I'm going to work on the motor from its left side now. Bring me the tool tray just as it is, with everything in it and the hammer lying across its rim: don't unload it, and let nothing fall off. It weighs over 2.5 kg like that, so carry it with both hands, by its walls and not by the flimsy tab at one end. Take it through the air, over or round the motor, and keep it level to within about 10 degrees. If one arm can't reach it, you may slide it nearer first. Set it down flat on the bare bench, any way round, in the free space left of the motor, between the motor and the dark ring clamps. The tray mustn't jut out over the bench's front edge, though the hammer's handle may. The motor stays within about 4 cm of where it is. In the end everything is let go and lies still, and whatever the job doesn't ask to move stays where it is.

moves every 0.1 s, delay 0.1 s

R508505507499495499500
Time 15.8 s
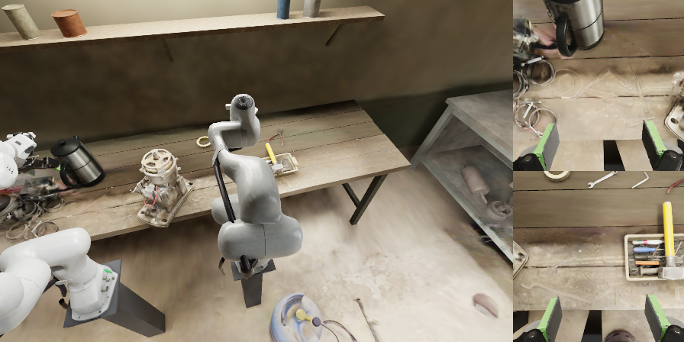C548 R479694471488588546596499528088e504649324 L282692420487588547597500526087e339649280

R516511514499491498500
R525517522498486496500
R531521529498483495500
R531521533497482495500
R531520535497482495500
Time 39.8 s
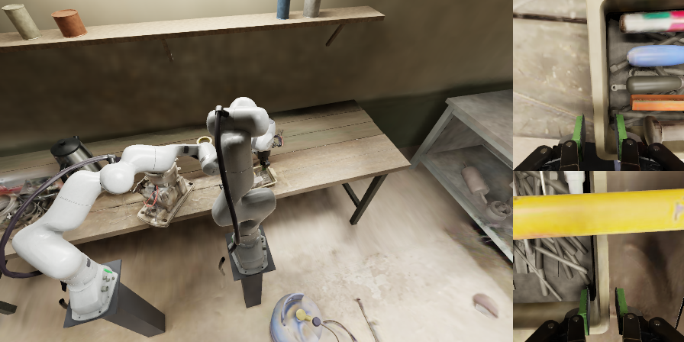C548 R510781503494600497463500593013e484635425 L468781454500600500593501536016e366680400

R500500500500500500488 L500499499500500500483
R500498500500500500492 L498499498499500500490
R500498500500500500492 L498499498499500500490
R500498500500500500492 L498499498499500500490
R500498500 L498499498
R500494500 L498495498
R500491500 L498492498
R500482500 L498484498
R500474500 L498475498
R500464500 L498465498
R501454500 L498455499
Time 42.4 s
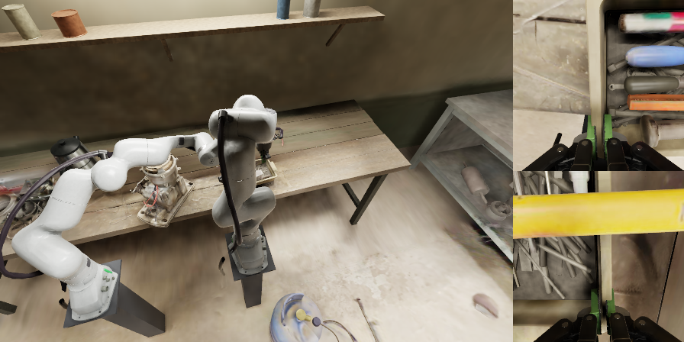C548 R510765501492600497464500593009e489628412 L467765454500600499593500537010e364672398

R501502505 L501505500
R501502505 L502505501
R502502504 L502504500
R499495503 L498497500
R496488501 L494490499
R489474499500502499492 L486476498500502500490
R483460496 L478461497
R474442492501504501492 L467443495501504501490
R468429488501505503492 L460430492502504501490
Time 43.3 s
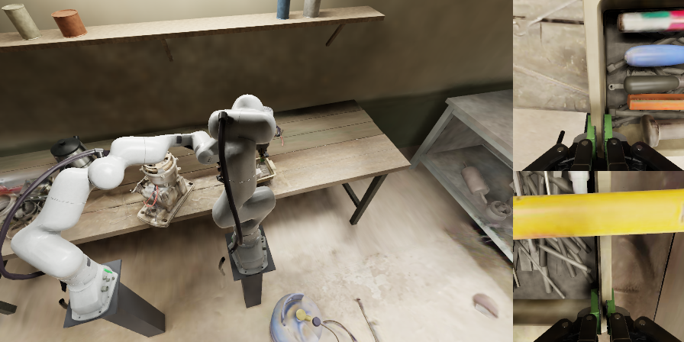C548 R508761502496600497464502593009e489627409 L464762454501600498594500535010e361668398

R464423484501505504492 L455423490502505502490
R462421482501505504492 L453421487502504502490
R462422482501505503492 L453423487502504502490
R463424483501505502492 L454426487502503502490
R463425484501504502492 L455428489502503501490
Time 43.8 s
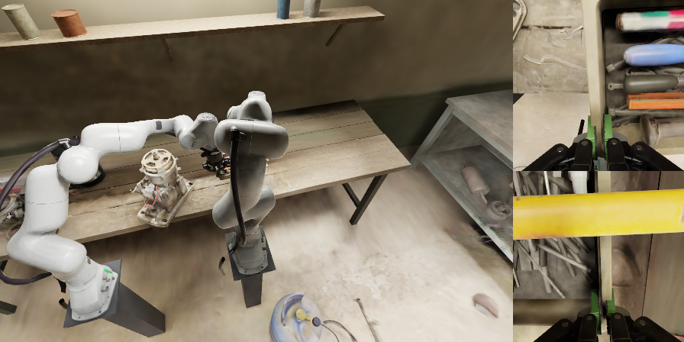C548 R494734496494600498470501595009e498623388 L449734452501600498596500529010e347649390

R463425486500504501492 L455428490502502501490
R460426487500504500492 L453430490502502501490
R458427487500504500492 L450431490502502501490
R453431486500503500492 L446434490
R448434486500503500492 L442437489502502501490
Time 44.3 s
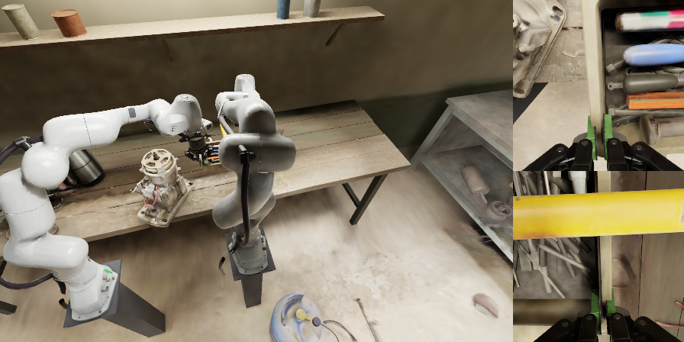C548 R480710491494600498475500597009e501624375 L433710448501600497597500524010e337635376

R442440485 L436442487
R437445484500503501492 L431446487503501501490
R439455485499502502492 L434454487503500502490
R443464487499502503492 L438461488504500502490
R448469488499502503492 L443465490504500502490
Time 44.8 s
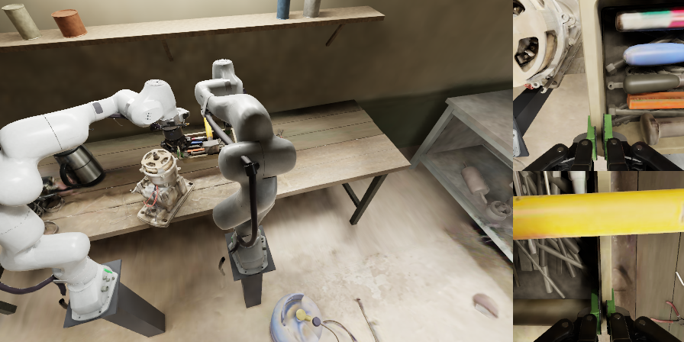C548 R460694484495600500477499597009e502624370 L412695443501600496598500521010e333626356

R463476492498502503492 L458472493504500501490
R463479492498502503492 L458474493504500501490
R460480491498502502492 L456475492503500501490
R454480490497502502492 L449474491
R461482492497501503492 L456475493
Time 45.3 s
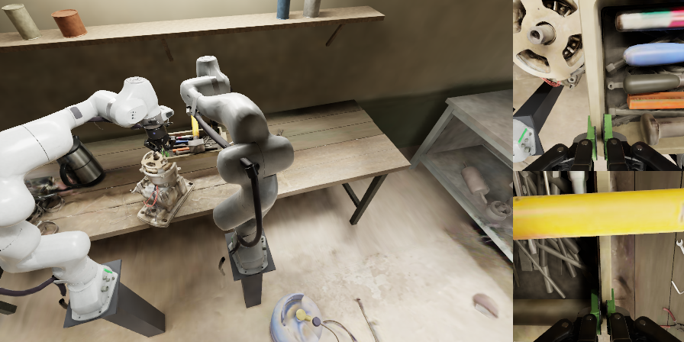C548 R447690480496600501479498598009e500624370 L398692440501600497598500519010e334624340

R458484493497501503492 L454477492503499501490
R455486493497500503492 L452479492503499501490
R450488492496501502492 L446480491
R457489494496500502492 L454481493
R455490494496500503492 L453482493503499500490
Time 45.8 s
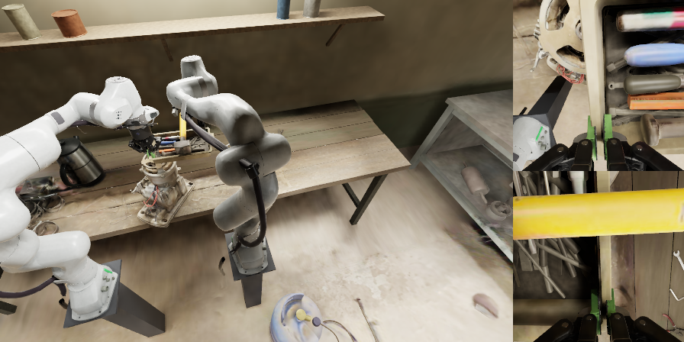C548 R434687476495600502481497598009e498624371 L384690436500600497598500518010e335624329

R453491494496500503492 L451482492503499500490
R449492492496500503492 L446483491503499500490
R457492495496500503492 L455483493503499500490
R455492495496499503492 L453483492503498501490
R453493495496499503492 L452483491503498501490
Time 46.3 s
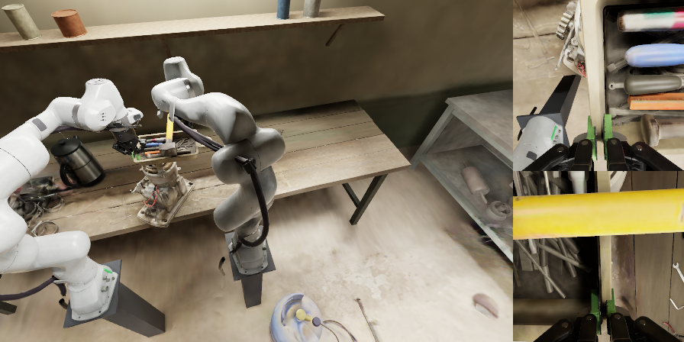C548 R421687472496600502482497598009e495623374 L370690433500600497598500517010e334625321

R448493493496500503492 L446483490503499501490
R456493495496500503492 L455483492503499500490
R454493495495500503492 L452482491503499501490
R452493494495499503492 L450482491503499501490
R447493493495500504492 L445482490503499501490
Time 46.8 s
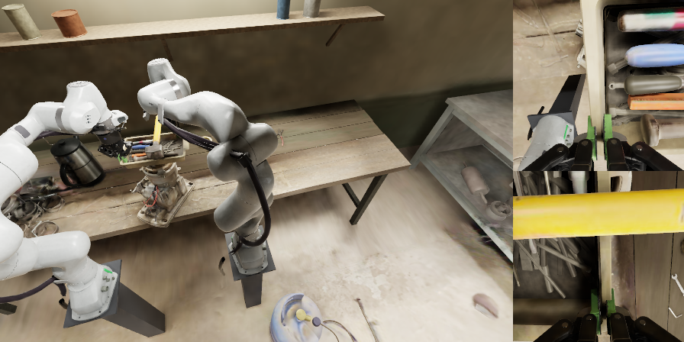C548 R407687468496600503482497598009e490622378 L357690429501600497598499518010e334627314

R455494495495500504492 L453482492503499502490
R453494494495500504492 L451482492503499502490
R450494494495500504492 L448482491503499503490
R445494492495500504492 L442482490503500504490
R453494495495500504492 L450482492503500504490
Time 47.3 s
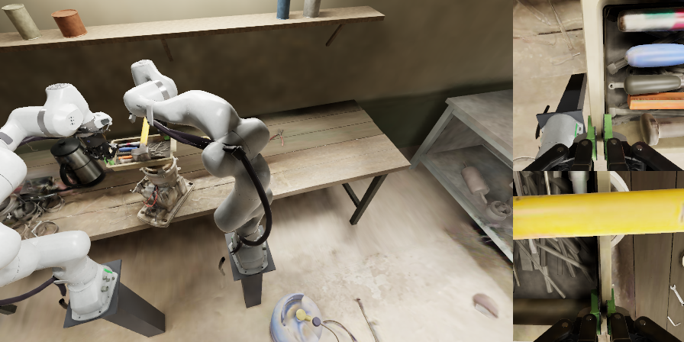C548 R394687465496600503482496598009e485622382 L343690426503600497598497518010e334629309

R451494494495500503492 L449482491503500504490
R450494494495500503492 L447482491503499504490
R445494492495500503492 L442482490503500504490
R455494494495500503492 L452482492503500504490
R453495494495499502492 L450483491503500504490
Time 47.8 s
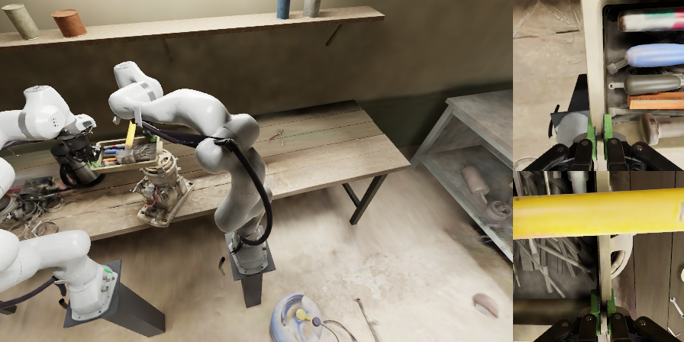C548 R379687461495600503482497598009e478623388 L328690422503600497598497518010e334630305

R452495493496499502492 L449483491503500504490
R447494492496499501492 L444482489502500504490
R457494494496500501492 L453482491502500504490
R455495493496499501492 L451483491502500504490
R453495493496500501492 L449483491502500504490
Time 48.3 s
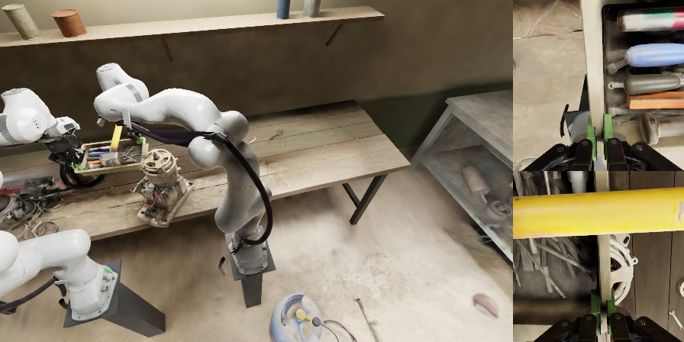C548 R365687458494600502482496598009e471625393 L315690418503600498598497518010e334631303

R448495491496500501492 L444483489502500504490
R457495493495500500492 L453483491502500504490
R455497493495499500492 L451485490502499504490
R453499492495499500492 L449487490502499504490
R448501491495500501492 L443487489502500505490
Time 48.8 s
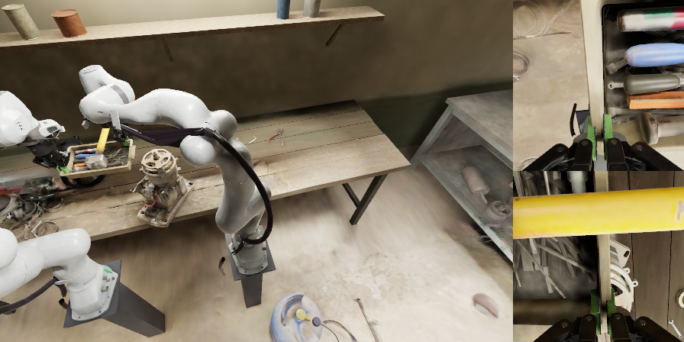C548 R351687454494600503482496598009e462629399 L301690415504600498598496518010e333631303

R457500493495500501492 L452487491502500505490
R456504493496500501492 L451490492502500505490
R455506494496500501492 L449493493502500505490
R451509492496500501492 L444496492502501505490
R459508494495500501492 L452494494502501505490
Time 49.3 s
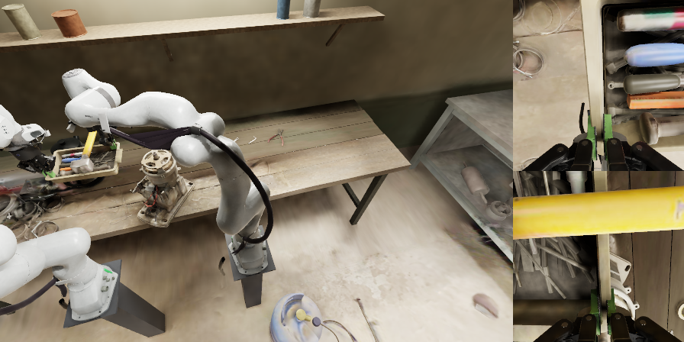C548 R337689450493600503482496598010e452634403 L288692410504600498598496519010e333631302

R459514494495500500492 L452499494501501505490
R459519495495500500492 L452504496501501505490
R456524494495501500491 L448508496501502505490
R464520495495501501491 L455503498500502505490
R468527496495501501491 L458509499500502505490
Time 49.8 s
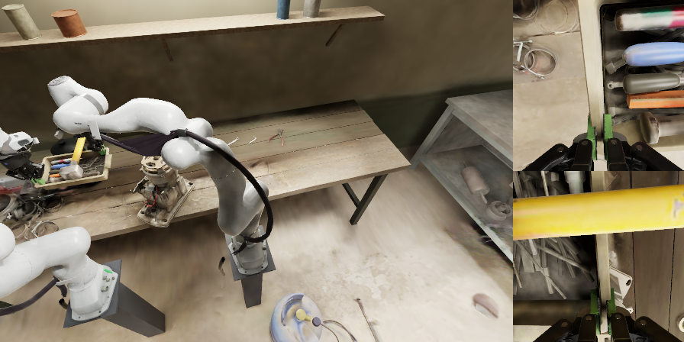C548 R324695447494600503481496598010e441642406 L276700406504600500598496519010e332631303

R472532497495501501491 L461514501500502505490
R471538497496501501491 L461521501500502505490
R476531498496501501491 L465513502500501505490
R479535498496501501491 L468517502500501505490
R483539499496501502491 L472520504500501505490
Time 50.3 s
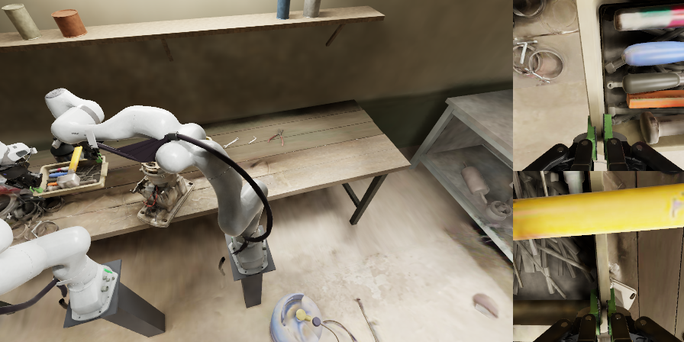C548 R317706445495600502481497598010e435648408 L269711404505600500598496520010e331630305

R485545500496501502491 L473526505500502505490
R488537499497501502491 L476518504499502505490
R491540497497501501490 L478521504499502505490
R492543497497501501490 L478523504499503505490
R492548497497501501490 L478528504499503505490
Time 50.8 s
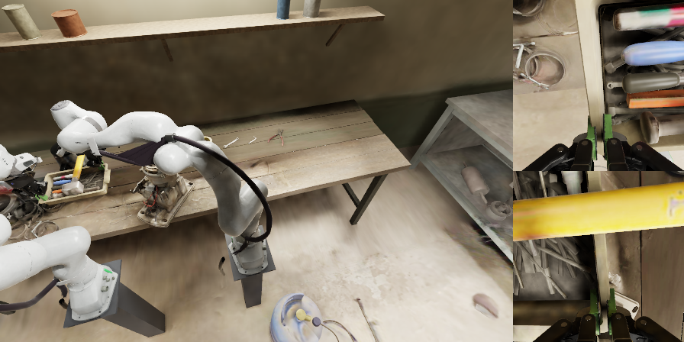C548 R314720446494600501480498598010e432651409 L267725404504600500598496520010e329628308

R494539496497501501490 L479520504499503504490
R495542496497502501490 L480522504499503504490
R495544497497502501490 L480524505499503504490
R494549497497502502490 L479529505499503504490
R495540497497502501490 L480521505499503504490
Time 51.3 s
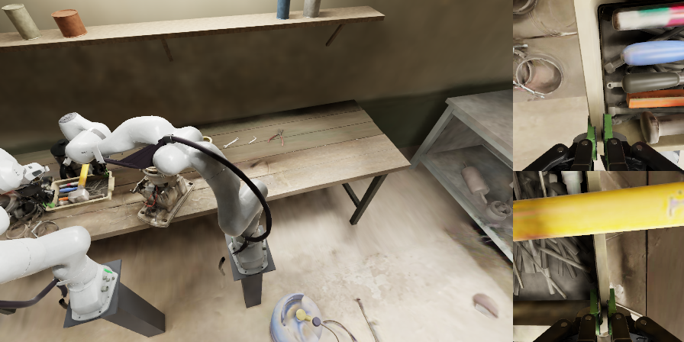C548 R313734446494600501480498598010e431653410 L266739404503600500598497521010e326626313

R495543497497502501490 L480524505499503504490
R496545497497502501490 L480526506499503504490
R496550497497502501490 L480531506500503504490
R497541496497502501490 L481523506499503504490
R497543496497502501490 L481526506499503504490
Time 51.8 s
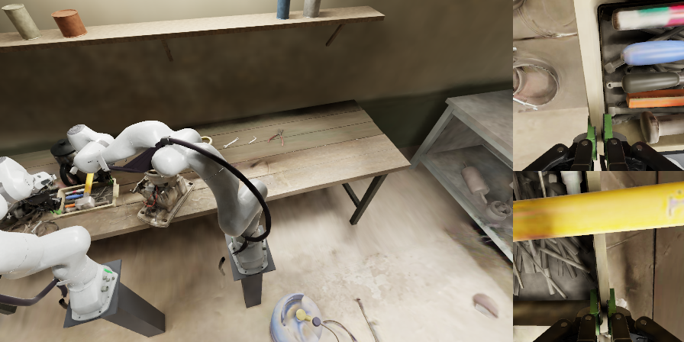C548 R312749446494600501480498598010e429657411 L265753403503600500598497521010e321624321

R498546497497502501490 L481528507499504504490
R498543497497502500490 L482527507500504504490
R500548497497502500490 L483531507500504503490
R501550497497502500490 L484534508500504503490
R502539498497503500490 L485524509500504502490
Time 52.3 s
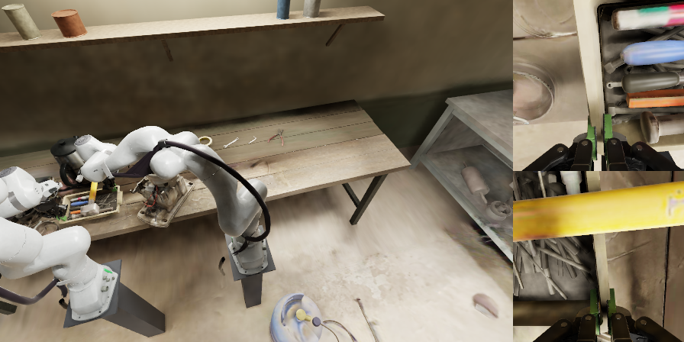C548 R311763445492600501479498598010e426661412 L264766402502600500598498522010e315623332

R503537499497503499490 L487522510500504502490
R504534500497503499490 L488520511500504502490
R504526501498502499490e497512509 L488513511501504502490
R504525500498502499490 L488513511501504502490
R504525499497502499490 L488512510501504501490
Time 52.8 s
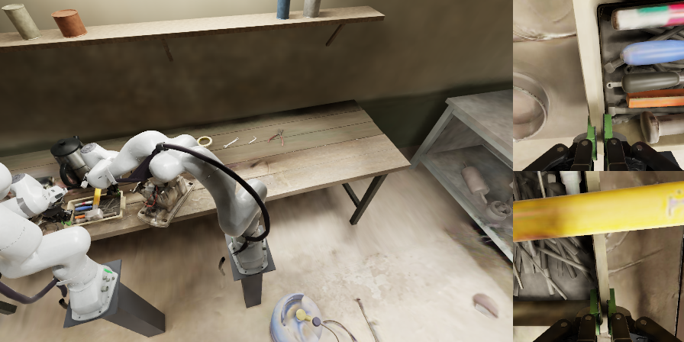C548 R311772445493600502480497598010e423665413 L264775402501600499598499521010e310623343

R504520499496502499491 L488508509500503501490
R503520499496502500491 L487507509500503501490
R503519499496502500491 L487506510500503502490
R502516500496502500491 L486503510501503502490
R503516500496502500491 L486503511501504502490
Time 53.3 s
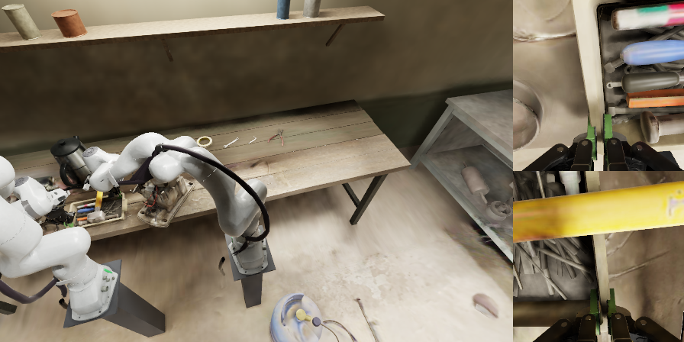C548 R311776445493600502480497598010e423667413 L264779402502600499598499521010e308624348

R503515500496502500491 L487503511501504502490
R503517500496502500491 L487503511501503502490
R503518499496502500491 L487505511501503502490
R503520499496502500491 L487507511500504502490
R503520499496502500491 L487508510500504502490
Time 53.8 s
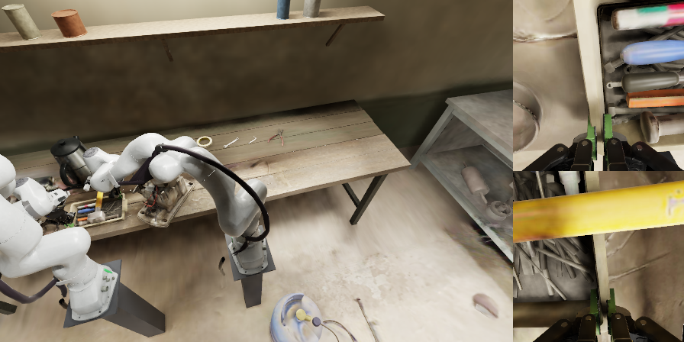C548 R311777445493600502480497598010e422668414 L264780402502600499598498522010e308624349

R503521499496502500491 L487509510500504502490
R503521498496502499491 L487511510500504503490
R503520498496502499491 L487510509499504503490
R503518498496502499492 L487509508499504503490
R503516498496501500492 L487509508499504502490
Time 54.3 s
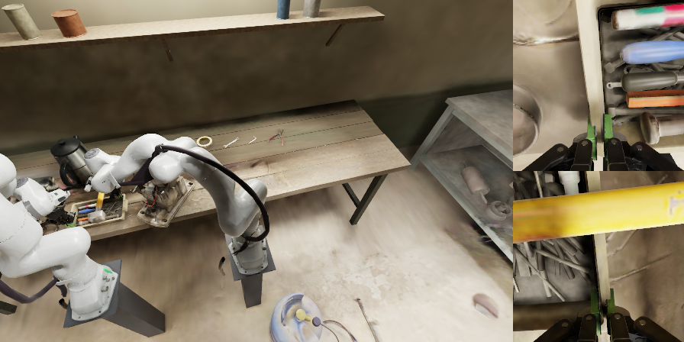C548 R311779446493600502480497598009e422669414 L264780403502600500598498521010e307624350

R503515497496501500492 L487509508499504502490
R503515497496501499492 L487509508499504502490
R503513497496501499492 L487508507499503502490
R502511497497501499492 L488508506499502502490
R500500500500500500492 L500500500500500500490
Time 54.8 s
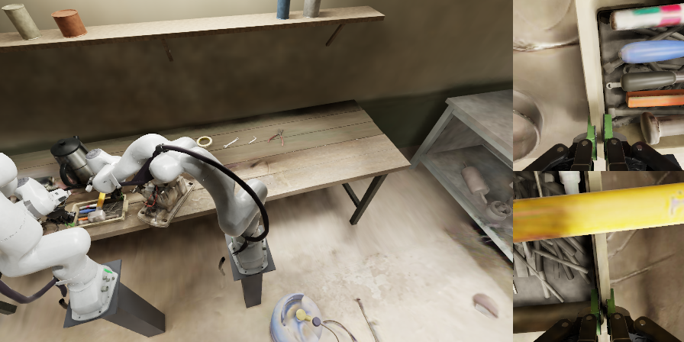C548 R311781446493600500481498598009e422669415 L263781404502600500598498519010e307624351

R500500500 L500500500
L500495500
L500495500
R500501500500500500523 L500496500500500500522
R500502500500500500524 L500497500500500500522
R500503500500500500524 L500497500500500500522
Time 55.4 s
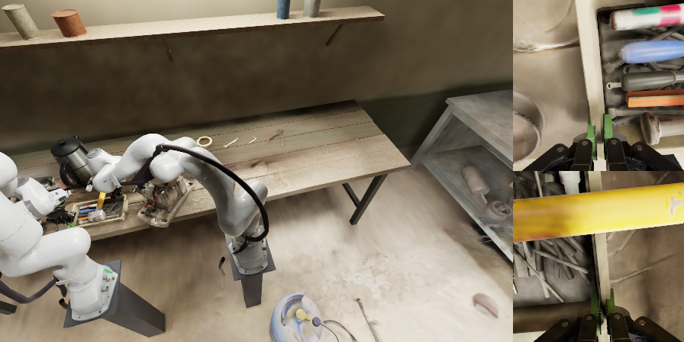C548 R311780446492600500482498598020e422670415 L263780405501600501598499518020e307624351

R501505499500500500512 L502499498499499499511
R503502496 L505495495
R504498495 L506491493
R504485494 L507478492
R506474493 L508466491
